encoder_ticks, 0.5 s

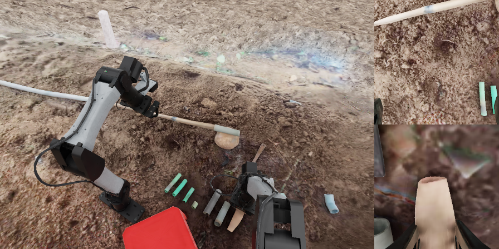R joints 23 97 50 -43 1 23, 245 -161 375, 2 0 -100, 1 -100 0, 33. L joints 13 77 96 -82 5 11, 278 313 670, 45 1 -89, 2 -100 -1, 98. Camera -143 -142 1254, 56 35 -75, 53 -85 0
2312,3146,2618,1563,2056,2304,33,2193,2929,3143,1110,2104,2169,98

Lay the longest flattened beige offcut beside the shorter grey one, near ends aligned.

2312,3146,2618,1565,2056,2305,44,2193,2929,3143,1110,2104,2169,98
